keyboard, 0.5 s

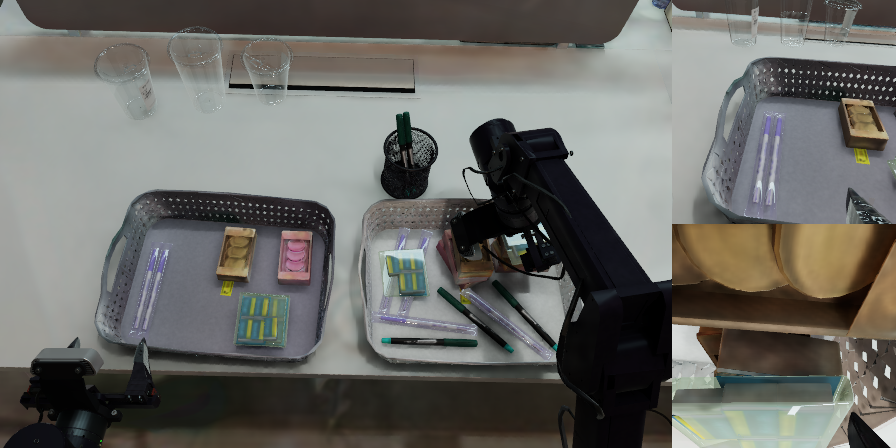R 306 785 420, 40 92 5, -15 1 99, 85. L -292 750 232, 3 24 97, 100 -6 -2, 88. Camera 870, 1 87 49, 100 -1 0

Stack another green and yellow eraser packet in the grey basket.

R> w1 x23
